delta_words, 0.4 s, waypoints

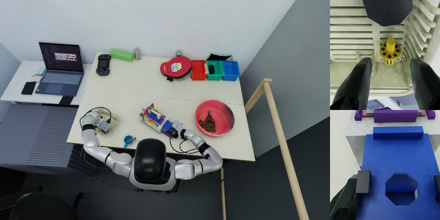R 51 1022 412, -71 50 49, 57 0 82, 60. L -414 1022 434, -22 97 13, -48 1 -88, 36. Camera 1083, 2 88 47, 100 -2 0

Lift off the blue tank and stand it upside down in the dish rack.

R left 1 up 57 ccw 1 close 14 L right 59 up 25 near 9 tipaway 12 ccw 6 tipright 22 open 46
